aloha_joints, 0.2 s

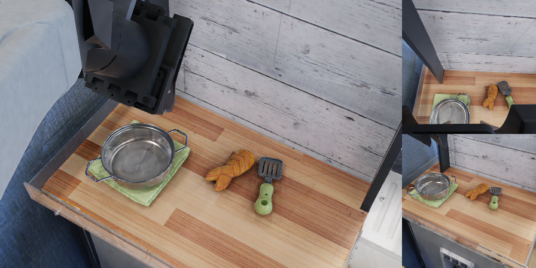R joints 27 75 62 -39 19 18, 302 107 165, 66 -2 -75, 3 -100 6, 43. Camera 0 -141 605, 52 31 -79, 52 -86 0
[0.470, 1.312, 1.083, -0.684, 0.325, 0.306, 0.58]

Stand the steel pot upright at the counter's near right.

[0.588, 1.424, 1.044, -0.675, 0.422, 0.446, 0.49]
